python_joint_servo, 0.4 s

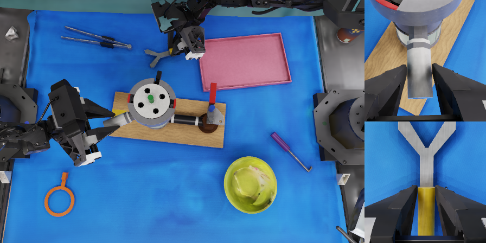R joints -34 34 -1 36 46 -78, 220 15 21, -18 45 -87, 93 36 -1, 18. L joints -22 -19 56 66 34 -95, -19 144 139, 28 -68 -68, -92 -38 0, 24. Camera -129 7 668, 21 -3 -98, 1 -100 3
right.servo_j([-0.588, 0.600, -0.012, 0.635, 0.798, -1.356])
right.gripper.move(0.018)
left.servo_j([-0.387, -0.335, 0.971, 1.152, 0.596, -1.664])
left.gripper.move(0.024)

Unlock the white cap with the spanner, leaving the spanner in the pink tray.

right.servo_j([-0.594, 0.606, -0.007, 0.643, 0.795, -1.363])
right.gripper.move(0.032)
left.gripper.move(0.000)
